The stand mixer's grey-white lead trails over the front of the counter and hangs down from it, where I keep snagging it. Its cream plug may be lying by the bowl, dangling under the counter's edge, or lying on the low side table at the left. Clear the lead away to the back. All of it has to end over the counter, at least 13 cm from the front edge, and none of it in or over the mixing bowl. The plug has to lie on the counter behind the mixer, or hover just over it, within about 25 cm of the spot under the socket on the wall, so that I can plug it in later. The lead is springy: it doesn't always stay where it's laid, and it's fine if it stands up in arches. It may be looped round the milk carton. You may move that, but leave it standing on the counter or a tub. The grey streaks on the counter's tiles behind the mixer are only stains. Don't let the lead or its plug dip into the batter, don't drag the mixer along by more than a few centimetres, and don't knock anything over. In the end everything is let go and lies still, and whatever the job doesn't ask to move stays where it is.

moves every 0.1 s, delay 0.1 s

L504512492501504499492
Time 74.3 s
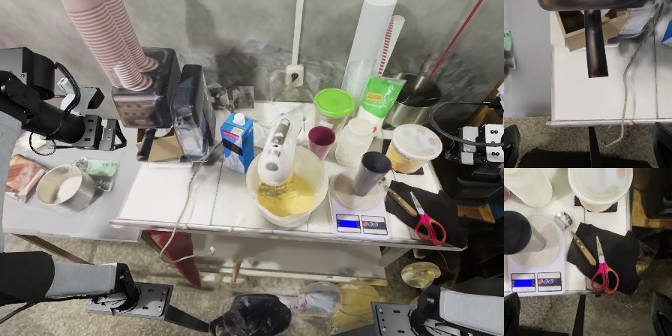C553 R609607331505589546599500487098 L408608352506589545599498490098

L508524485501509499492
L512531478502512498500
L515529476504515498492
L516529476504516497492
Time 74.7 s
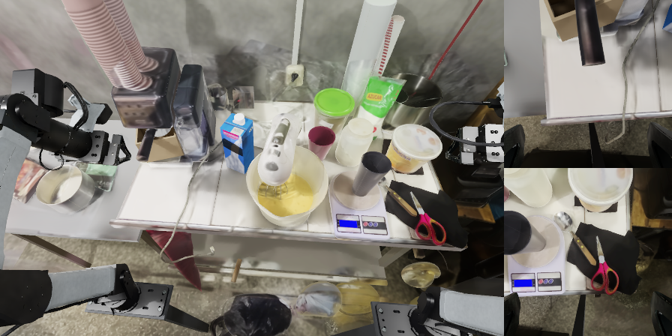C553 R609607331505589546599500487098 L410617347509589544599498484089

L516530477503517497500
L516531478503517497491
L517532478504517497491
L517530478504517496500
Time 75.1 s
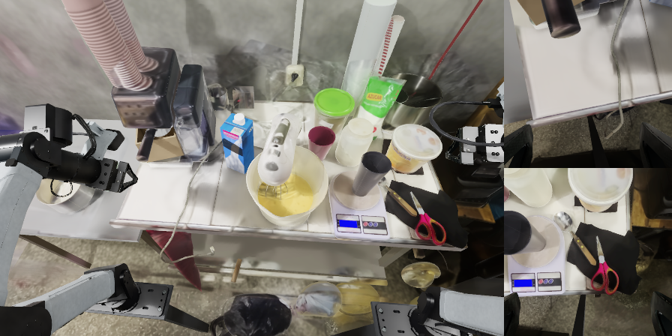C553 R609607331505589546599500487098 L413629339517589543595496470077

L517531478504518496491
L517532480505519496491
L516532481505519496500
L516532482505519496492
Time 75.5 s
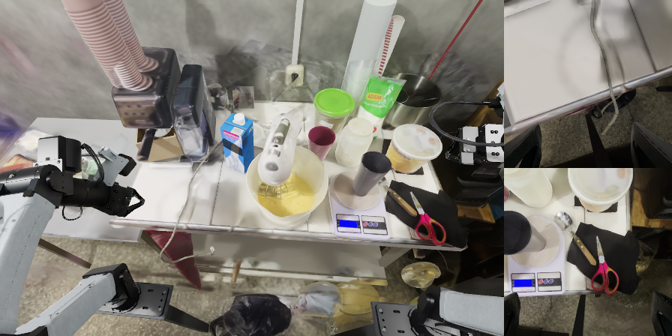C553 R609607331505589546599500487098 L417641331526588541590494457066

L515533483505519496492
L515534484505518496500
L514535485506519496491
L513535487506519496491
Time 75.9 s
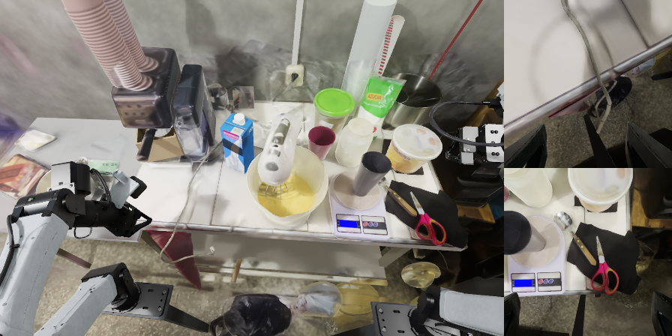C553 R609607331505589546599500487098 L420654325534586537582492443057

L512532488506518496500
L510521492506515496500
L509517494506513496491
L508515497506512497491
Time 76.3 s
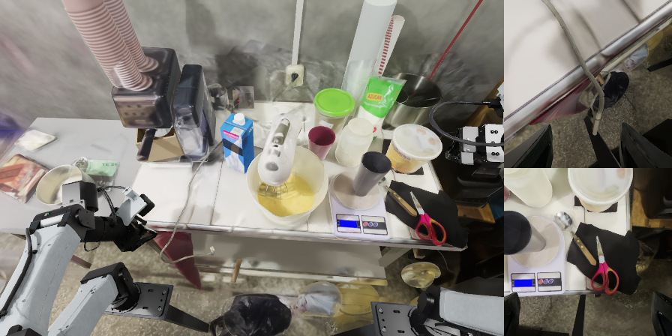C553 R609607331505589546599500487098 L422664321540585535574492433048

L509516495504511496500
L508514495503510496500
L507511496503509496500
L507509498504508497500
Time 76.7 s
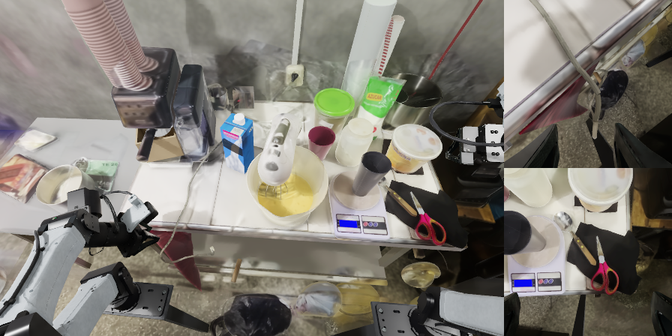C553 R609607331505589546599500487098 L422670319544584532567493426042

L506507498504506497500
L506507498503506497500
L506507498503505496500
L506507498503505496500
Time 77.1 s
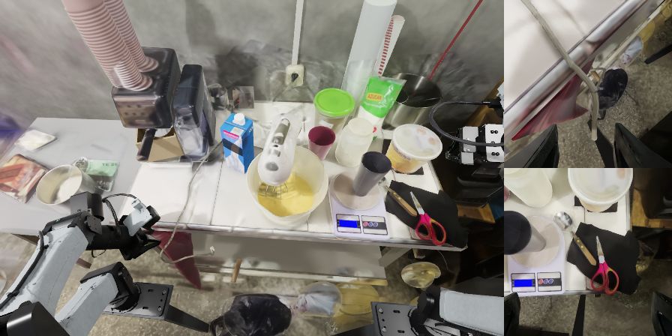C553 R609607331505589546599500487098 L423673319546583531564493423042

L506503499503504497500
L505500500503503497500
L505499501502502497500
L505499501502502497500
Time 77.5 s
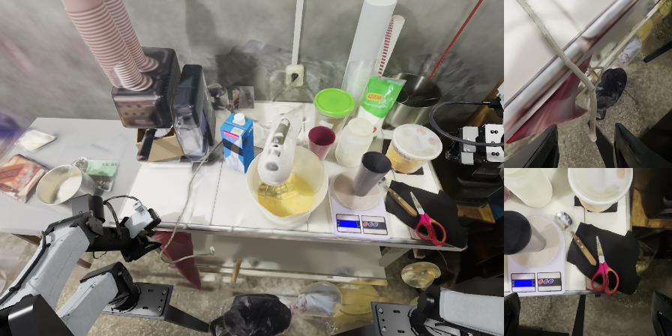C553 R609607331505589546599500487098 L423674318547583530562493422042

L505499501502502497500
L505499501502502497500
L504499500502501497500
L503499500
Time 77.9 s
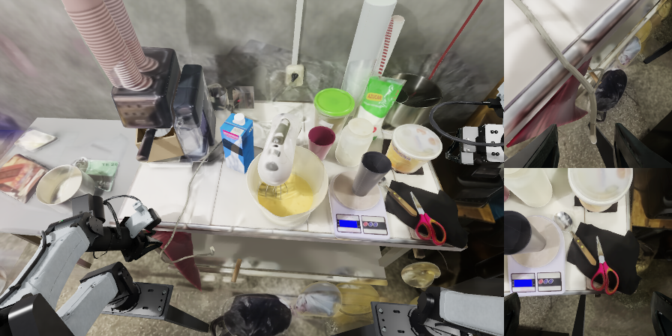C553 R609607331505589546599500487098 L424674318548582530561494421042

L502499500
hold
hold
hold
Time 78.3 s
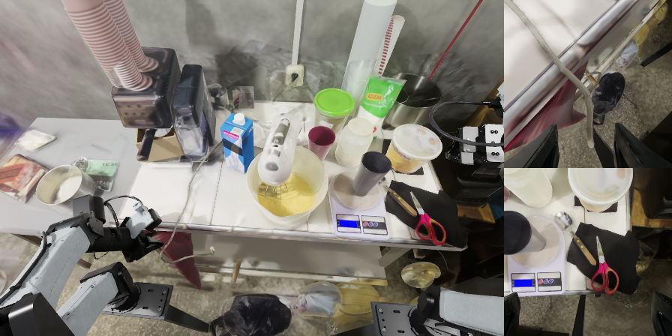C553 R609607331505589546599500487098 L424674318550581531560493421042

hold
L503509501
L505517502
L507518499
L507516497496499499500
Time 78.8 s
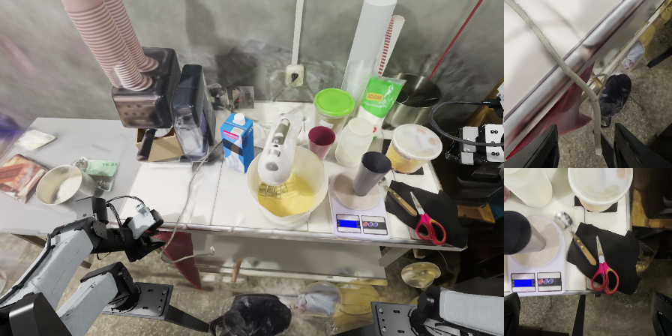C553 R609607331505589546599500487098 L425677320549580534560497420042

L506515498495499499500
L505514498495498500500
L504513497495498500500
L503511498496498501500
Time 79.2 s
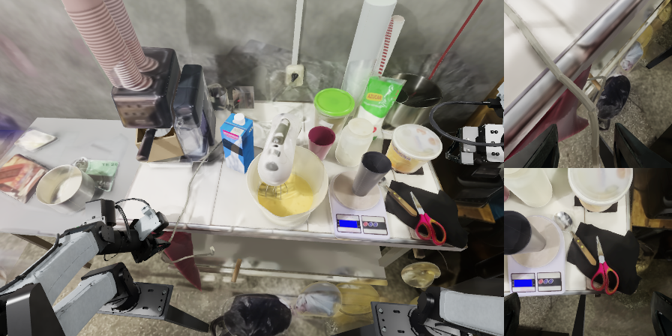C553 R609607331505589546599500487098 L427681320551580533559496419042

L503511499496498501500
L502511499496498501500
L502511498495498501500
L501508497496498501460
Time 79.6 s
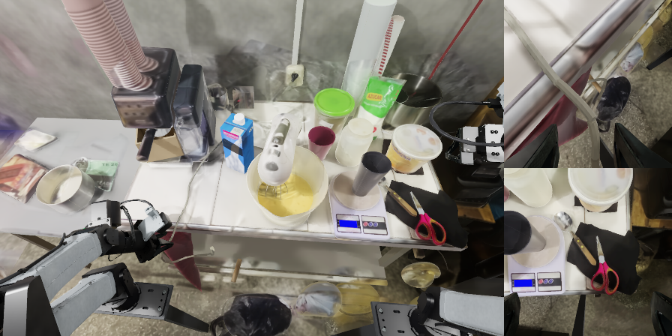C553 R609607331505589546599500487098 L428684321551579533559496420042

L500506497496498501460
L499504498497498502483
L499503499498499502495
L498503499498499502495
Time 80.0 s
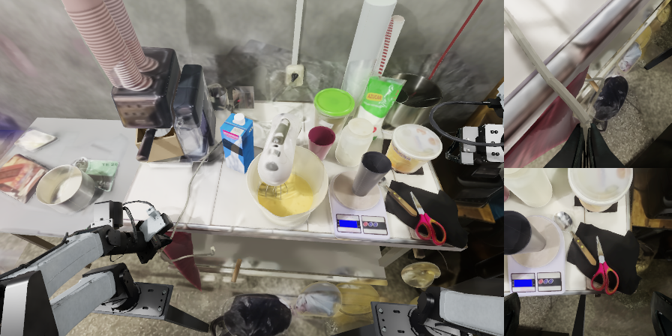C553 R609607331505589546599500487098 L429685321551580532560494420005

L498503499498499502495
L498502499
L498502499
L499502499
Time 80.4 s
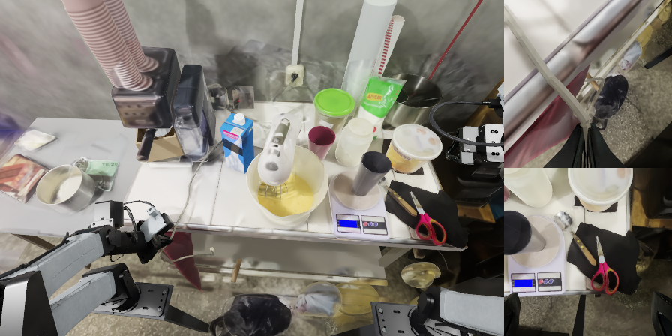C553 R609607331505589546599500487098 L429685321550580532560494421006

hold
hold
hold
L511480498
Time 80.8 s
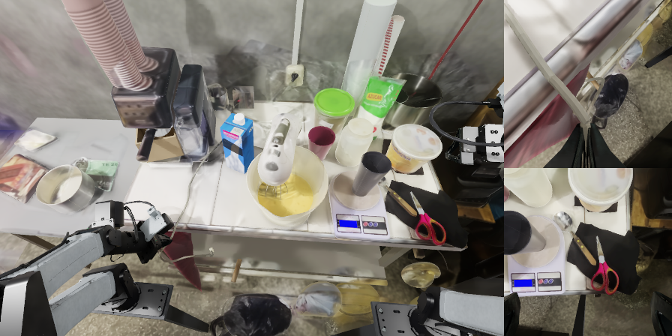C553 R609607331505589546599500487098 L429685321550581532561494421006

L522459497
L527439505502498500495
L526428517505495499495
L522424520503491491495
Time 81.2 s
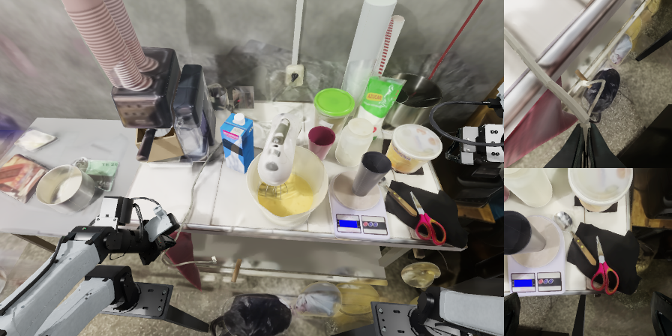C553 R609607331505589546599500487098 L436675317549583526556493417005

L517424521502489485495
L512422523502490479495
L512419522502493475495
L512418522503495473495
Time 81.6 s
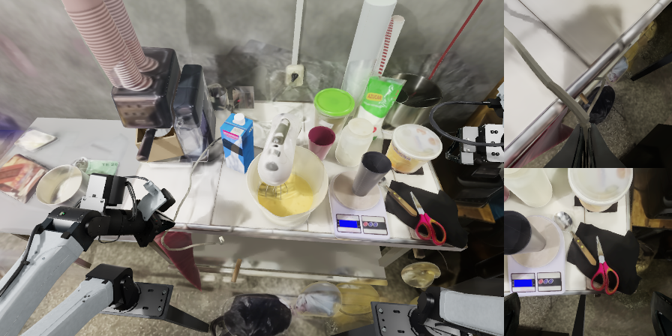C553 R609607331505589546599500487098 L439654322554578532563487424005

L514416521504497471495
L514414520505498471495
L513413519504499470495
L514413518504499470495
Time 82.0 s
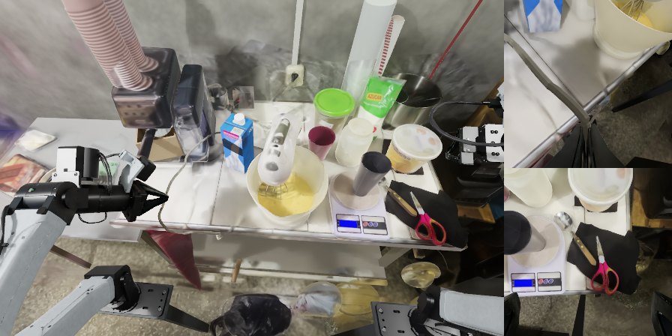C553 R609607331505589546599500487098 L441632330568563537565472430006

L515412518505499470495
L519414519504498470495
L521415521503497469495
L523426516496494471495
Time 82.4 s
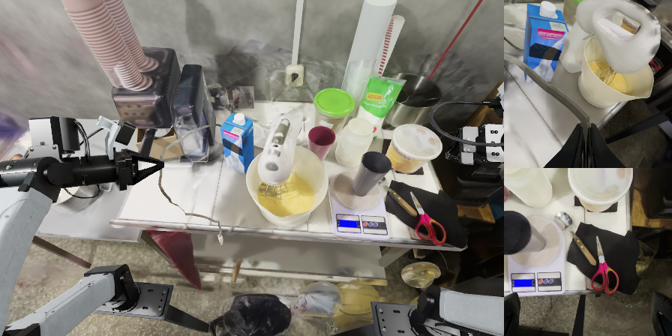C553 R609607331505589546599500487098 L444611340579543544560459432005

L523435511489491473495
L522434511489488476495
L520427514492485476495
L512427508501489481495
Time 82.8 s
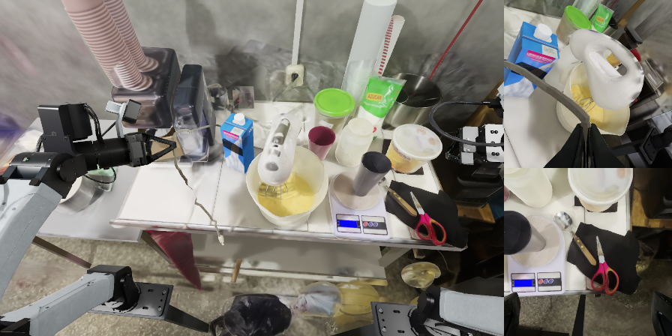C553 R609607331505589546599500487098 L452606347581537546558436449005

L504427501508493485495
L499426496515497489495
L500424494519500490495
L501424493521501491495
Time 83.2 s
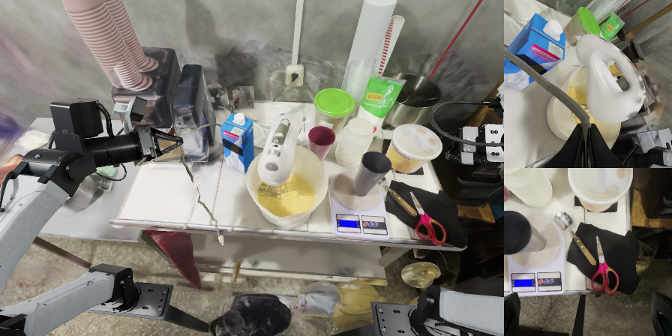C553 R609607331505589546599500487098 L454607350578539549558426466005

L501424493522502492495
L501424493523503492495
L501426492523503493495
L501426492523503493495
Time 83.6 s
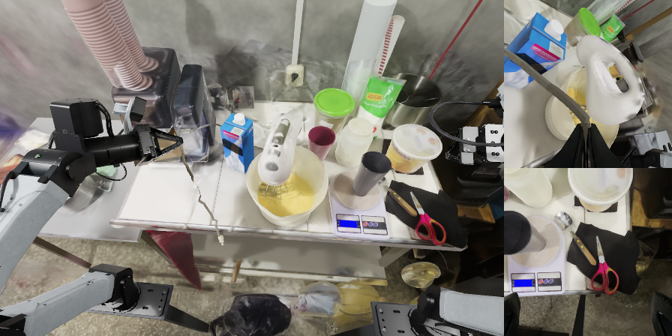C553 R609607331505589546599500487098 L454607350578539550558425468005

L501426492523503493495
L501426492523503493495
L501426492523503493495
L501426492523503493495
L500500500500500500495
hold
L497500498
L497498498
L497497498
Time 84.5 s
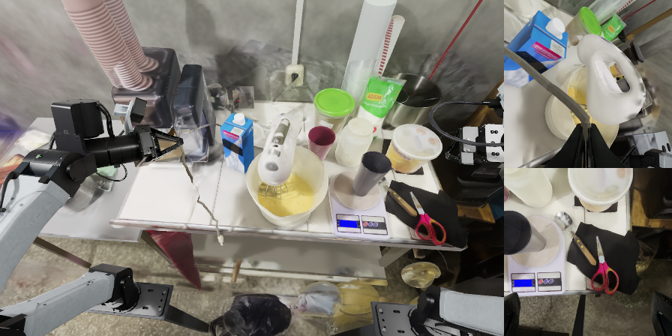C553 R609607331505589546599500487098 L454607350578539549558425469005

L498497497
L499496497
L499496497
L499496498
L499497498
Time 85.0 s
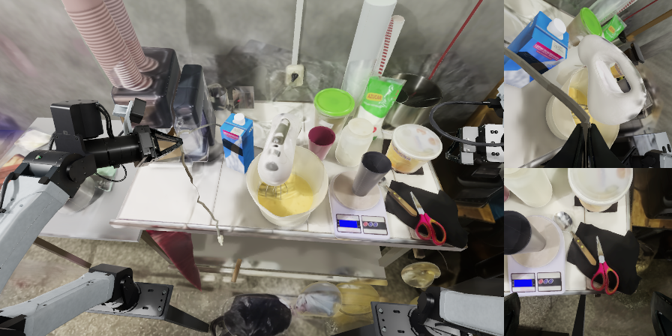C553 R609607331505589546599500487098 L454607350577539550558425469005

L499497498
L500497499
L500497499
L500497500
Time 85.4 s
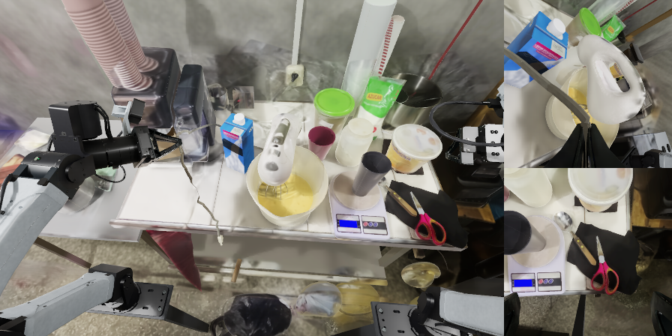C553 R609607331505589546599500487098 L453607349578539550558425468005

L500498500
L500498500
L500498500
L497510492497505505495
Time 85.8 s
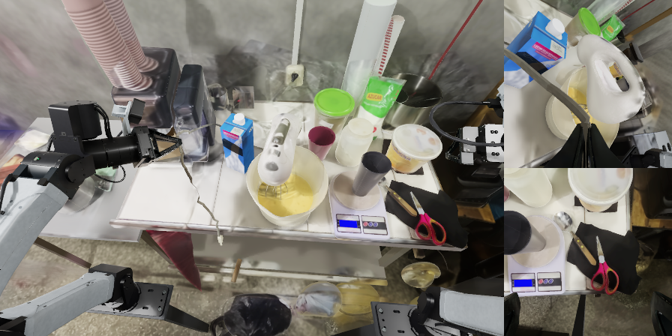C553 R609607331505589546599500487098 L453607349578538550558425468005

L494523483493510511495
L492530477491514515495
L493536477491517517495
L492542476491519519495
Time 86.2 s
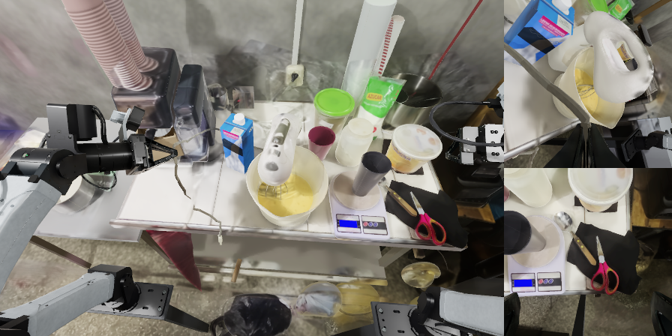C553 R609607331505589546599500487098 L450611343577549540562428469005

L490544473491519520495
L493534481494515515495
L491532480495513516495
L489533476492512518495
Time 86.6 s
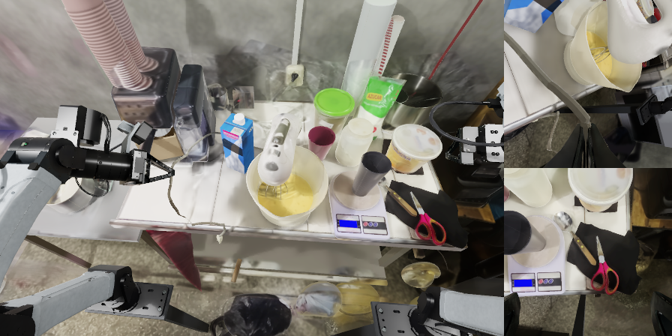C553 R609607331505589546599500487098 L448618335575561526566435463005

L487534473491511518495
L490528482493508515495
L491526483493508513495
L491526480491507513495
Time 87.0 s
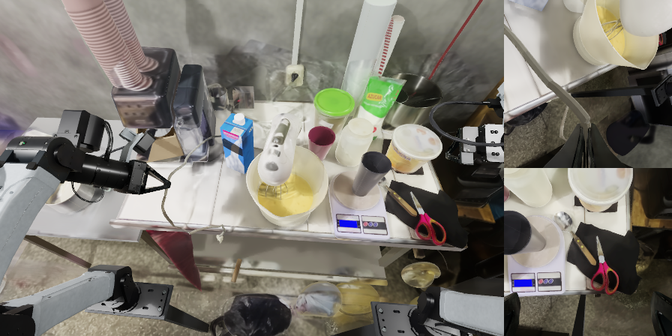C553 R609607331505589546599500487098 L446622330569569520570442458006

L491525479490507513495
L492524480490507512495
L493523481490506511495
L493522482491506510495
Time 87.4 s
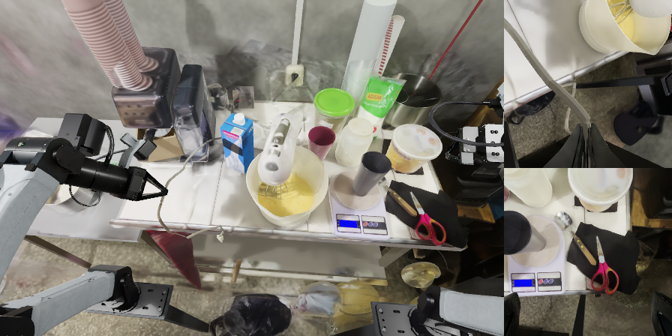C553 R609607331505589546599500487098 L444624326565574516572446456006

L493522481490506510495
L493523481489506510495
L494523481489505510495
L495522484489504509495
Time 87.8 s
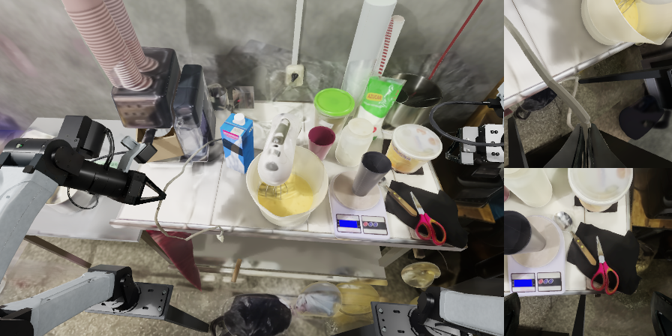C553 R609607331505589546599500487098 L443625324563577514573449454006

L495521485489504508495
L495521486488503507495
L496521486488503507495
L496520487489503506495
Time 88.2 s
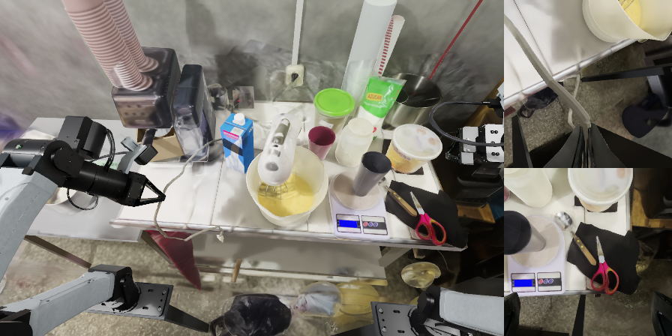C553 R609607331505589546599500487098 L443626324561578514573451453006

L496520487488503506495
L497518490490502505495
L498515493493502504495
L498509495496501502495
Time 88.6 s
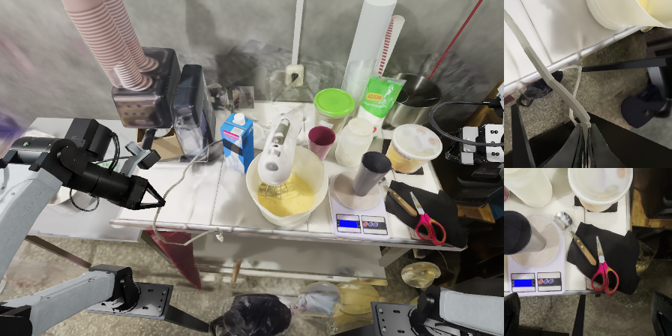C553 R609607331505589546599500487098 L442629321558581508574451455006

L499504497
L500502499
hold
hold
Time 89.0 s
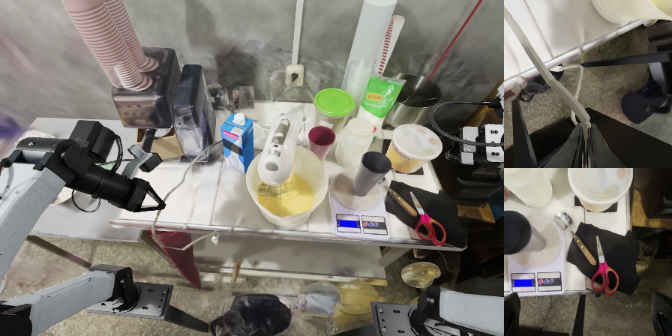C553 R609607331505589546599500487098 L442630321557582506575451455006

hold
hold
hold
L498495489499498502495
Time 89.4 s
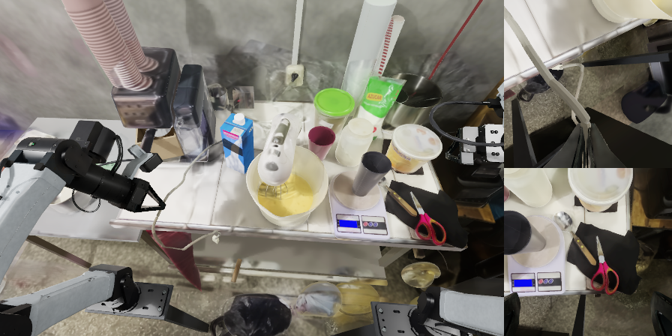C553 R609607331505589546599500487098 L442630321557582505575451455006

L495490477497496503495
L496472482500492499495
L499455494504489495495
L503442507507487491495
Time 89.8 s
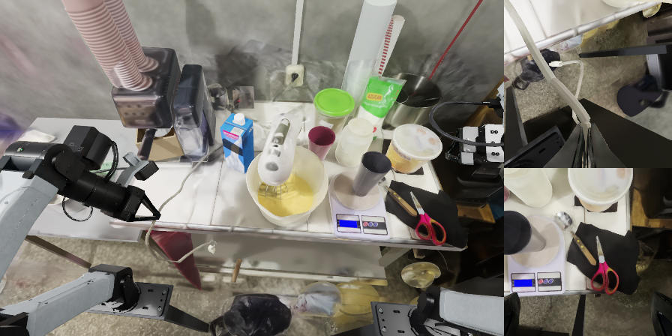C553 R609607331505589546599500487098 L441627314556583502577450460006

L505437511507487488495
L509438516506486486495
L512439520506487485495
L516440526506485485495
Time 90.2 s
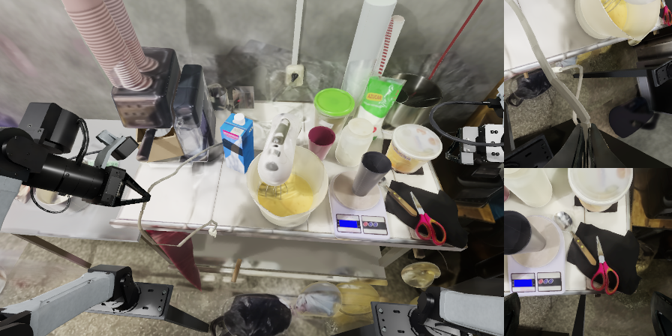C553 R609607331505589546599500487098 L442609317562577516576446465006

L519440532508484485495
L522442536508483485495
L523445535505483485495
L522448536504482486495
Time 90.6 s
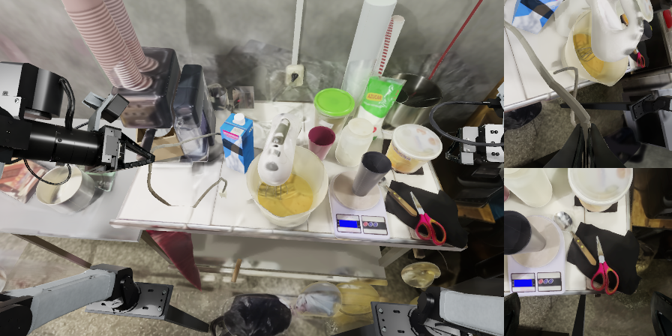C553 R609607331505589546599500487098 L448593329569565532573439468006

L520449539504481487495
L518449540505480488495
L517448541506479488495
L517450543508478487495
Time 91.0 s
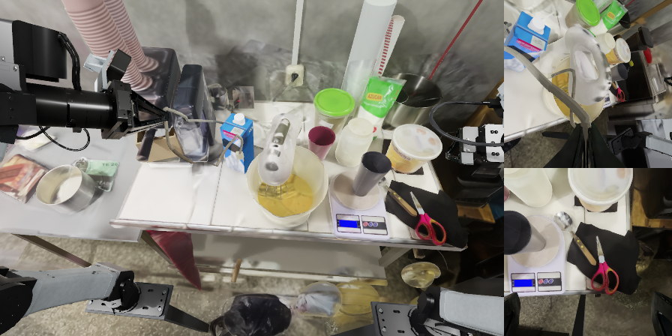C553 R609607331505589546599500487098 L457578342571554545569433473006

L517452544509477487495
L511466534508480489495
L504478524507484492495
L498485515507487494495
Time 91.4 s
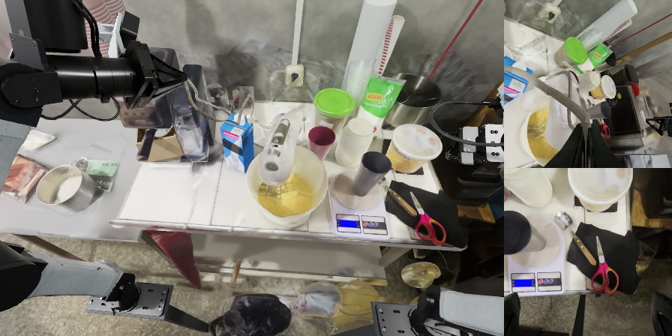C553 R609607331505589546599500487098 L466568354568542560565427477006

L498491511506490496495
L497491508506492496495
L497487505507493496495
L497486503507493496495
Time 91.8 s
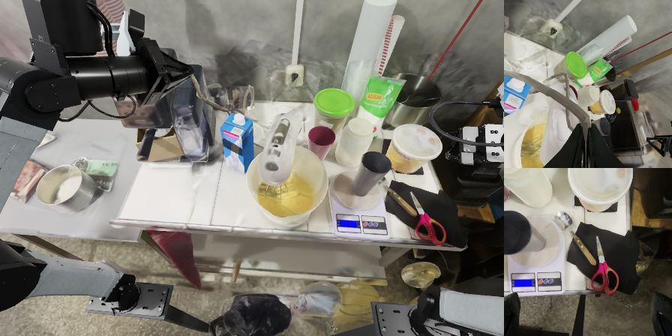C553 R609607331505589546599500487098 L468569359565538566564426480006

L496485502507494496495
L494485500506495497495
L493485498505495497495
L493484497505496497495
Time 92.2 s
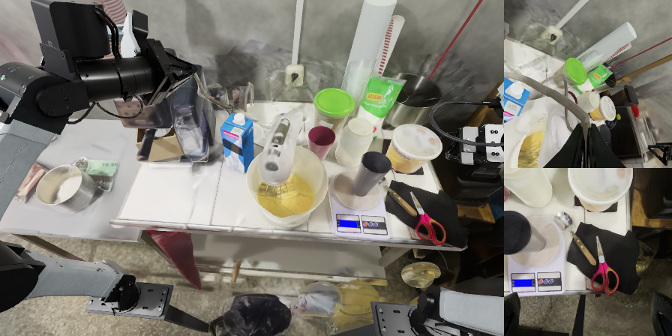C553 R609607331505589546599500487098 L469569361563536568564426480006

L493484497505497497495
L493484496505497497495
L493483496505497497495
L494486497504497498495
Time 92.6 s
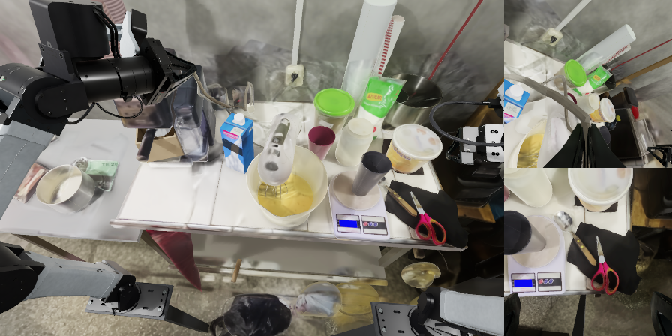C553 R609607331505589546599500487098 L468568361563535570564426479006

L497491499502498499495
L499494500
L500495500
L500495500
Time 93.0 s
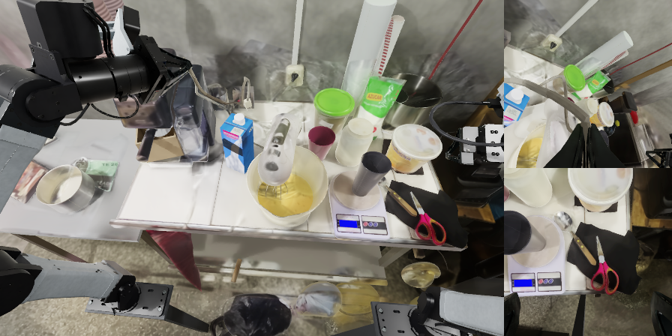C553 R609607331505589546599500487098 L467566360562533572564426479005

L500495500
L501497500
hold
L501503501
